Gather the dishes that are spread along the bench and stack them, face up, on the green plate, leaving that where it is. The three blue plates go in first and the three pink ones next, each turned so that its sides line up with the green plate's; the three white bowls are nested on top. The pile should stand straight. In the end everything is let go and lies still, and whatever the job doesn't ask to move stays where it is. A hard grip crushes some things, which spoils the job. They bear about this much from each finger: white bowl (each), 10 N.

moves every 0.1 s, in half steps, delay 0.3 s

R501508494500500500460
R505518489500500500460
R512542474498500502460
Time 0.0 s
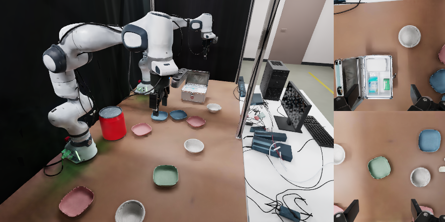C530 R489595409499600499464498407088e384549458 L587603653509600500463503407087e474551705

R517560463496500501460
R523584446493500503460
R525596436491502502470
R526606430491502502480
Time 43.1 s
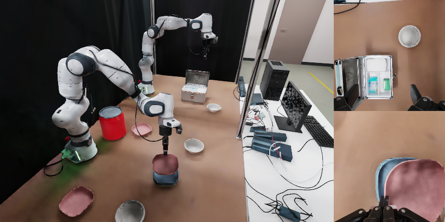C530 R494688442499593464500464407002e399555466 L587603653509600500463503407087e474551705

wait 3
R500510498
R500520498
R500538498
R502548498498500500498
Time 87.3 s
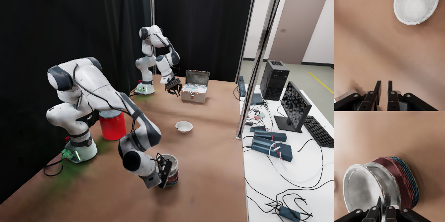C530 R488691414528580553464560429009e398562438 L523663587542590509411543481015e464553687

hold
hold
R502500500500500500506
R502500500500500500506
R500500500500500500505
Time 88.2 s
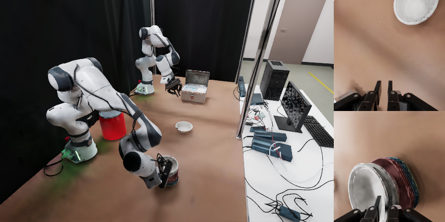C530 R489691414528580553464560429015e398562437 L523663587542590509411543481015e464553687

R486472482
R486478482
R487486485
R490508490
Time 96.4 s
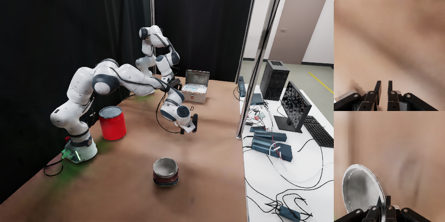C530 R523690506511578562486563423009e419571459 L523663587542590509411543481015e464553687

R452472385500512500500
R453470383500512500500
R455472383498512498500
R454472385498514498500
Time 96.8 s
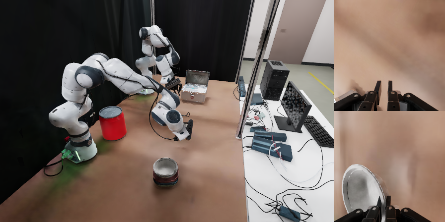C530 R514684481516579559479561424009e408562455 L523663587542590509411543481015e464553687

R456470387498514500500
R456472386498512500500
R455472383498510500500
R454476385500510500500
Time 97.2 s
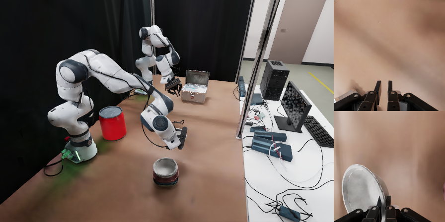C530 R504678455522580556472560425009e398557452 L523663587542590509411543481015e464553687

R456476386500508500500
R463480399498506500500
R470482413
R477490437500502500500
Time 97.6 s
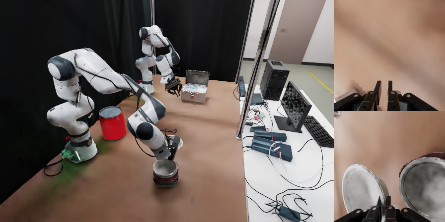C530 R495673430527580553466560427009e392554449 L523663587542590509411543481015e464553687

R483494449
R492506472
R501510488
R504508501
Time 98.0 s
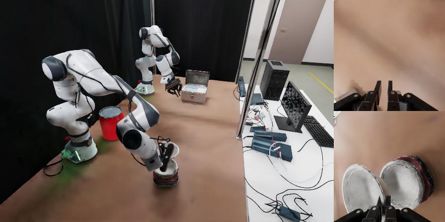C530 R489671415528581552464559428009e390555446 L523663587542590509411543481015e464553687

R504502499
hold
hold
hold
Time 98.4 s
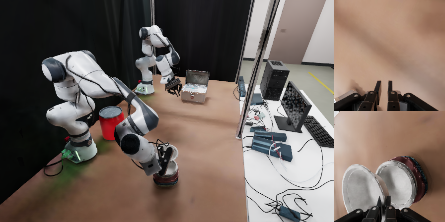C530 R489672414527581552464559428009e391555444 L523663587542590509411543481015e464553687

hold
R502508500
R500516500
R500536500498502500500
R500548500
R502552500
R504546501
R504538499
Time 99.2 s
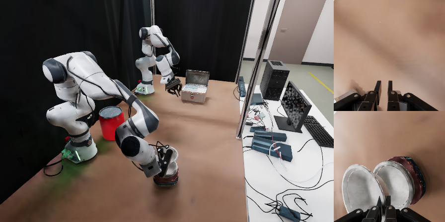C530 R488679414528581551463558428009e393557442 L523663587542590509411543481015e464553687

R504532501
R502526498
R502522498
R502514500
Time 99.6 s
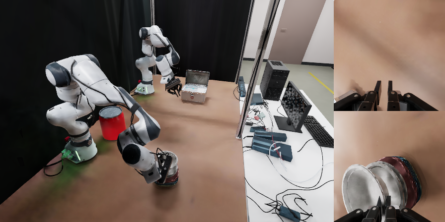C530 R488686414528581552463558428009e396559440 L523663587542590509411543481015e464553687

R504510501
R504504501
hold
hold
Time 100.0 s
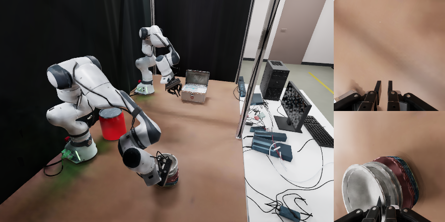C530 R488689414528581552463559428009e397560439 L523663587542590509411543481015e464553687

hold
R502500500500500500506
R500498500500500500506
R500498498500500500505
R498498500
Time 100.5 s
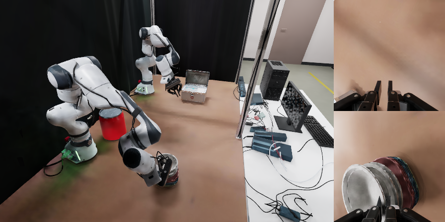C530 R488690414528581552463559428010e397561439 L523663587542590509411543481015e464553687

R497492495
R494484490
R491474486
R486470482
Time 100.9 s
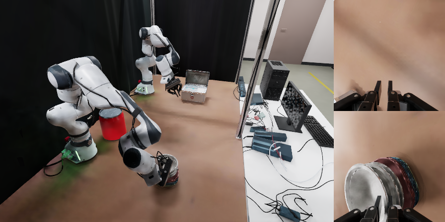C530 R489689414528581551464559428015e397560439 L523663587542590509411543481015e464553687

R486478482
R487488485
R490508490
R493522494
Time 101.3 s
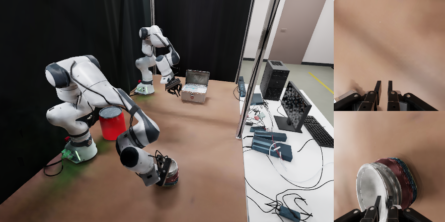C530 R487684410528581551464559428015e396560439 L523663587542590509411543481015e464553687

R497528497
R500524498
R502510498
R502506498
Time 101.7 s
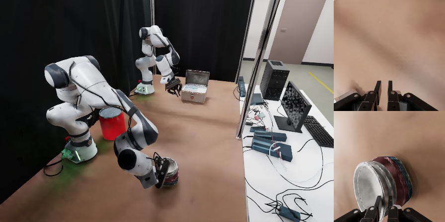C530 R485688409528581552463559428015e396560438 L523663587542590509411543481015e464553687

hold
hold
hold
hold
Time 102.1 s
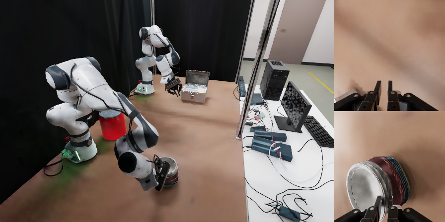C530 R485690409528581552463559428015e397561437 L523663587542590509411543481015e464553687

R500490500500500500540
R500480500500500500540
R497454497502500502540
R492434492502500502540
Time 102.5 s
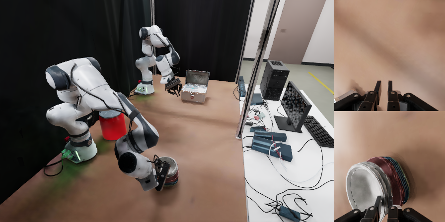C530 R486689409528581551464559428018e396561438 L523663587542590509411543481015e464553687

R483410478500500502534
R478400470500500500524
R476404470500500502515
R480416473502500502506
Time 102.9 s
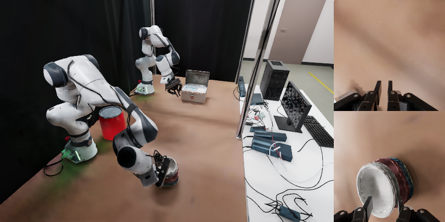C530 R485677406528581552463559428055e392558440 L523663587542590509411543481015e464553687

R483438478
R486448480
R489466487
R491478494
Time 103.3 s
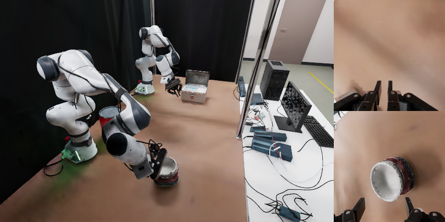C530 R482659400529581552463559428071e387554444 L523663587542590509411543481015e464553687

R494492499
R494498499
R496500501
R496500501
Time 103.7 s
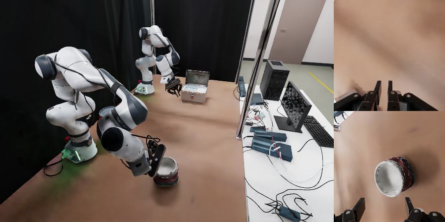C530 R481654398528581552463559428071e385553444 L523663587542590509411543481015e464553687

R496500501
R496500501
hold
hold
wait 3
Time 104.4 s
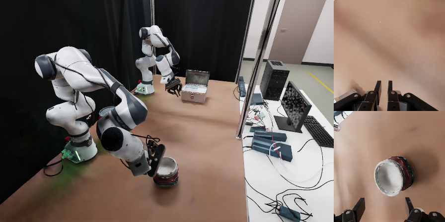C530 R480654399528581552463559428071e385553444 L523663587542590509411543481015e464553687

hold
hold
hold
hold
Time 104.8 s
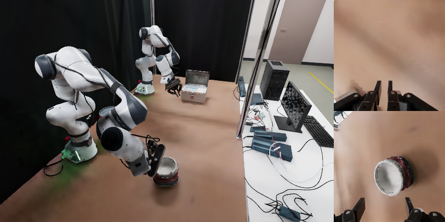C530 R480654399528581552463559428071e385553444 L523663587542590509411543481015e464553687

hold
hold
hold
hold
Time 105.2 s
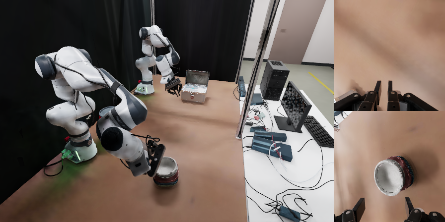C530 R480654399528581552463559428071e385553444 L523663587542590509411543481015e464553687

hold
hold
hold
hold
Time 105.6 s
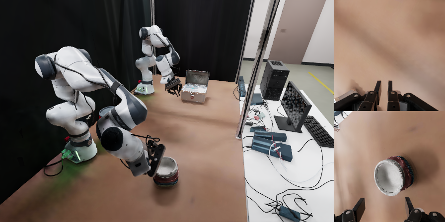C530 R480654399528581552463559428071e385553444 L523663587542590509411543481015e464553687

done
